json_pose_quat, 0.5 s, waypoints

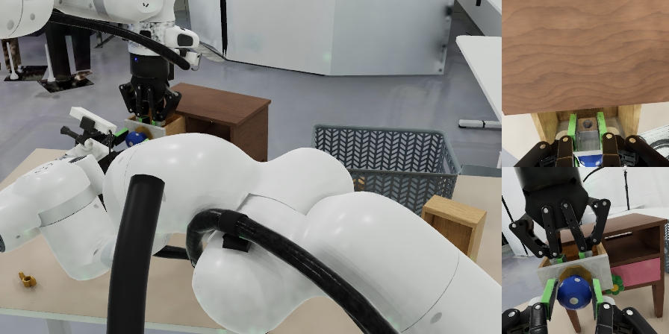R 556 198 204, 94 -34 5, -32 -91 -27, 39. L 604 180 205, -10 3 -99, -37 -93 1, 22. Camera -410 -157 671, 88 12 -46, 13 -99 0
{"right": {"position": [0.556, 0.198, 0.204], "rotation": [0.029, 0.655, -0.210, 0.725], "gripper": 0.039}, "left": {"position": [0.604, 0.180, 0.205], "rotation": [0.007, -0.981, 0.186, 0.054], "gripper": 0.022}}

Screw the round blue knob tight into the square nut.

{"right": {"position": [0.556, 0.199, 0.201], "rotation": [0.027, 0.657, -0.211, 0.724], "gripper": 0.054}, "left": {"position": [0.604, 0.179, 0.205], "rotation": [0.008, -0.981, 0.186, 0.050], "gripper": 0.034}}
